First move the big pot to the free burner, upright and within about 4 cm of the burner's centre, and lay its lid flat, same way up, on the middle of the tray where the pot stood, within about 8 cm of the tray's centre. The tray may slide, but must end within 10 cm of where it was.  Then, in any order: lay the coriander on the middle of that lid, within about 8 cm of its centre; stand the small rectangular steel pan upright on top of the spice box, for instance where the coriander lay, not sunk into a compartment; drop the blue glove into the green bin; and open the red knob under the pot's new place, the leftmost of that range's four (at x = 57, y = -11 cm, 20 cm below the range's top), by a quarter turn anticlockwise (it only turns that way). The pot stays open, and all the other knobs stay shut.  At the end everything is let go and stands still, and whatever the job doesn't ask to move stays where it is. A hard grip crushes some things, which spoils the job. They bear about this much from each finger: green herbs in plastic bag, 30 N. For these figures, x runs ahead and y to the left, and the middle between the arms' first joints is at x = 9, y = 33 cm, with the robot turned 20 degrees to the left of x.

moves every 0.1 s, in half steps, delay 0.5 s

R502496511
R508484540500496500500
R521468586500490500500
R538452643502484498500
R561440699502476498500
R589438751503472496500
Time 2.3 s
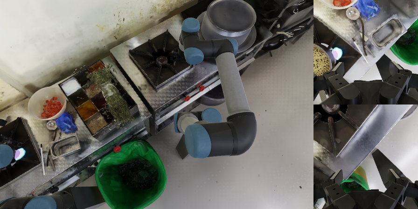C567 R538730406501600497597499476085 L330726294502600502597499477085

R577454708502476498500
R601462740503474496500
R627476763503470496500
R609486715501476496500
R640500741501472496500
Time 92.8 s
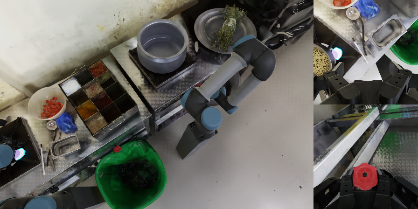C567 R560854411417556503444418491037 L330726294502600502597499477085

R504502503535482450490
R502502502526486463522
R502500500517490475522
R500500500511494486522
R500500500505498495523
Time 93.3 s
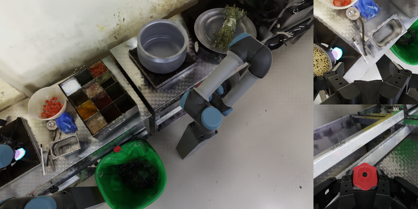C567 R561854411432573508428436472037 L330726294502600502597499477085

R504492499502500498519
R509486496
R514478493
R520474494
R522470492498500500525
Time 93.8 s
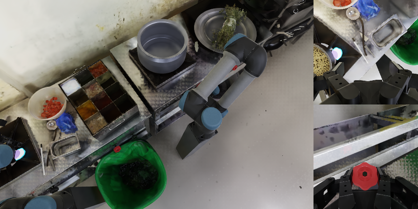C567 R561855411446583514420455460048 L330726294502600502597499477085

R524470493498500500525
R524468493498500500525
R524468493498500500525
R524468493500500500516
R524468491
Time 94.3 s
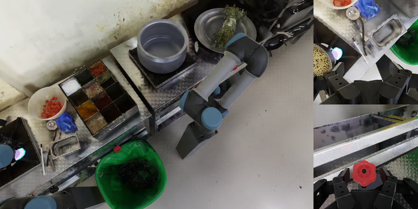C567 R563852411446583514420456459059 L330726294502600502597499477085

R520476492
R515484495
R509492496
R507496497
R505498497
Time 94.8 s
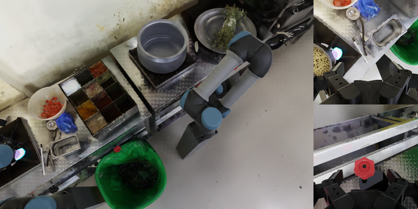C567 R566847410447583514420456459084 L330726294502600502597499477085

R503500496
hold
hold
hold
hold
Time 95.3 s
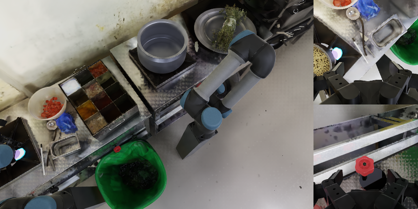C567 R567844410447583514420456459084 L330726294502600502597499477085

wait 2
L503508507498504500500
L513532527496516497500
L527568555493534496500
L546610583489554492500
L566654604486572489500
L584692609482588486500
L597720604481598484500
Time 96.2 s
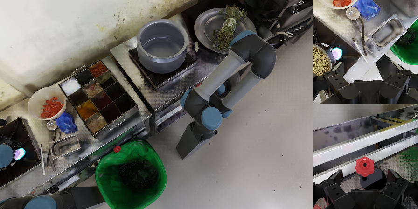C567 R568844409447583514420456459084 L330727294502600502597499477085

L580678576484578487500
L584684558485580485500
L584684540485578485500
L584684528485578483500
L579670514487570483500
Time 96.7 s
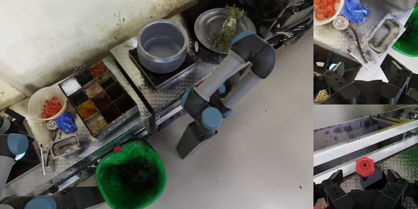C567 R568844409447583514420456459084 L338747308506600494584492446085

L562634505489556485500
L541592500492538490500
L525554497495522495500
L513530499498512498500
L507514497
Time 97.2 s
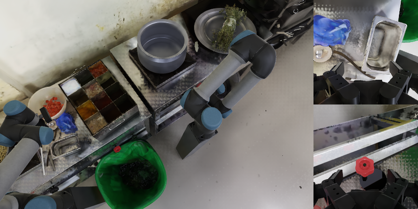C567 R568844409447583514420456459084 L349772316508598484558482420085

L504508499
L502504498
hold
hold
hold
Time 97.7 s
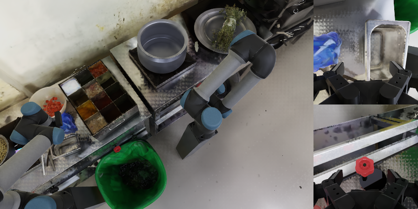C567 R568844409446583514420456459084 L355785316509597479540477412085

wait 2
L500508498500500500466
L503516496500500500466
L503524495500500500466
L506528493
L506532493500500500476
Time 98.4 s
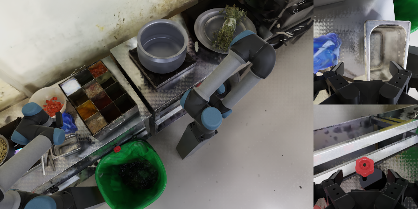C567 R568844409446583514420456459084 L356786316509597479539477411085

L506532493500500500491
L506534491
L506534491
L506534491
L506534491
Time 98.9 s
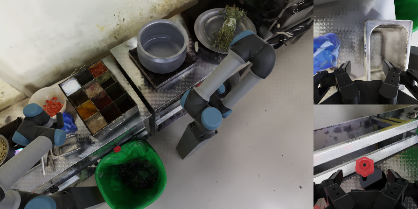C567 R568844409446583514420456459084 L356789315509597479539477411051

L504534491
L504534493
L503526495
L503516496500500500460
L502508498500500500460
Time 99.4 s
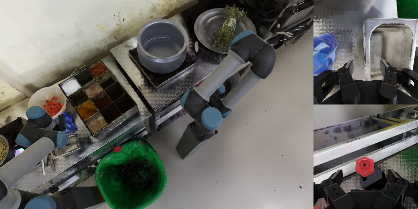C567 R568844409446583514420456459084 L357793314509597479539477411051

L502504498500500500460
hold
L500502500500500500460
L500500500500500500473
L500500500500500500487
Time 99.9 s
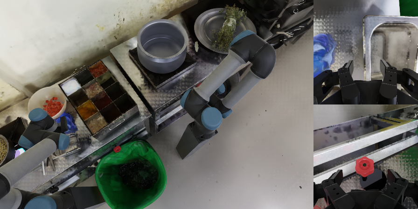C567 R568844409446583514420456459084 L357797313509597479539477411051

L500500500500500500489
L500492500500500500493
L500482500500500500493
L500474500500500500492
L500466502
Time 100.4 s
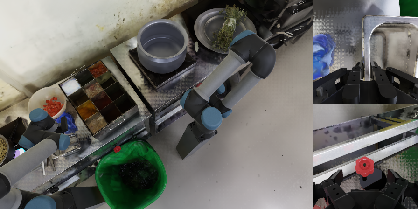C567 R568844409446583514420456459084 L358798313509597479539477411009

L500462502
L499460504
L499458504
L499458504
L499466504
